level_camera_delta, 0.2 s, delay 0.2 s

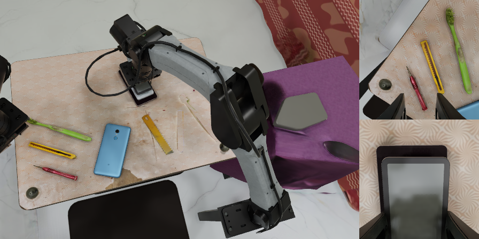R -35 686 407, -12 96 24, 87 -1 49, 53. L -295 575 169, -12 99 7, 57 1 82, 29. Camera 728, 13 92 37, 99 -14 0

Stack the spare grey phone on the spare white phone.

R502509497498500498490 L500500500500500500501
